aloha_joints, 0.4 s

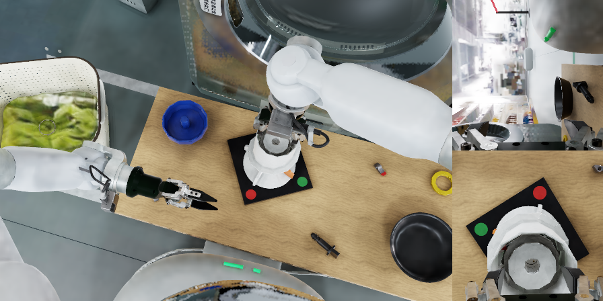R joints 33 75 -83 83 -7 20 -65, 472 5 320, 0 0 -100, 1 100 0, 64. L joints 7 -39 93 -69 64 -20 -75, 300 102 286, -1 -100 0, 0 0 -100, 84. Camera 105 22 1264, 31 8 -95, 26 -97 0
[0.120, -0.677, 1.616, -1.208, 1.117, -0.350, -1.308, 0.87, 0.570, 1.308, -1.451, 1.440, -0.122, 0.351, -1.141, 0.66]

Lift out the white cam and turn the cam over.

[0.120, -0.677, 1.616, -1.208, 1.117, -0.350, -1.308, 0.88, 0.538, 1.312, -1.451, 1.423, -0.152, 0.352, -1.131, 0.67]
